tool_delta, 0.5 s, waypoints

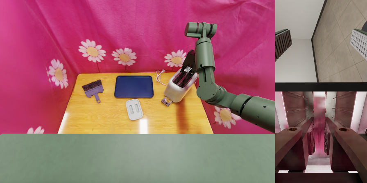R 325 614 488, 0 100 0, -73 0 68, 12. L -142 396 -527, 50 33 -80, -32 93 18, 85. Camera 745, 0 85 53, 100 0 0

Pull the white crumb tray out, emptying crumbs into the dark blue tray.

R500500500500500500488 L294782382411462568500
